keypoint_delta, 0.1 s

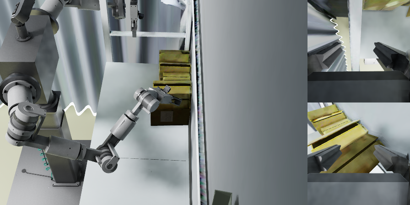R 102 1447 1320, 47 67 57, 77 -1 -63, 74. L -110 1392 1778, -1 100 -3, -2 -3 -100, 74. Camera 1615, 0 75 66, 100 0 0

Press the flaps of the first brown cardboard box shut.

R508514503500498500499500500 L500500500500500500500500500
